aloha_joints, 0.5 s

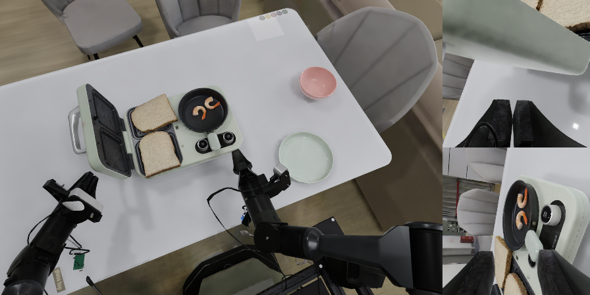R joints 59 91 -39 81 -57 33, 333 -107 167, 94 -5 -34, -35 -21 -92, 31. L joints 19 97 -43 72 -43 14, 419 277 149, 80 -42 -43, -57 -29 -77, 0. Camera 156 19 784, 34 -14 -93, -34 -94 2
[0.338, 1.692, -0.758, 1.255, -0.753, 0.246, 0.00, 1.033, 1.595, -0.684, 1.409, -0.999, 0.581, 0.37]

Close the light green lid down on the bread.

[0.337, 1.649, -0.776, 1.218, -0.736, 0.239, 0.00, 1.034, 1.615, -0.664, 1.403, -1.014, 0.579, 0.38]
